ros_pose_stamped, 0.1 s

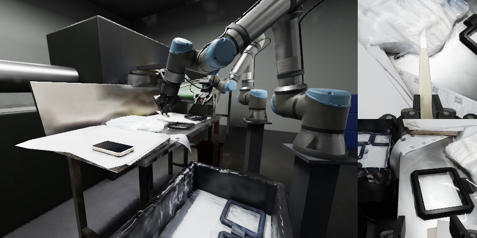R 433 -179 142, 36 65 -67, 90 -43 7, 55. L 605 184 138, 32 -46 -83, -82 -57 0, 17. Camera 452 901 238, 11 -98 -18, -99 -11 0
right_pose: {position: {x: 0.4326, y: -0.1787, z: 0.1420}, orientation: {x: -0.765, y: -0.499, z: -0.360, w: 0.189}}
right_gripper: {position: 0.0548}
left_pose: {position: {x: 0.6049, y: 0.1838, z: 0.1382}, orientation: {x: 0.846, y: -0.446, z: 0.259, w: 0.136}}
left_gripper: {position: 0.0167}

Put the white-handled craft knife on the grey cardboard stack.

right_pose: {position: {x: 0.3938, y: -0.2366, z: 0.1139}, orientation: {x: -0.805, y: -0.404, z: -0.401, w: 0.168}}
right_gripper: {position: 0.0553}
left_pose: {position: {x: 0.6405, y: 0.2481, z: 0.1163}, orientation: {x: 0.897, y: -0.336, z: 0.269, w: 0.104}}
left_gripper: {position: 0.0001}
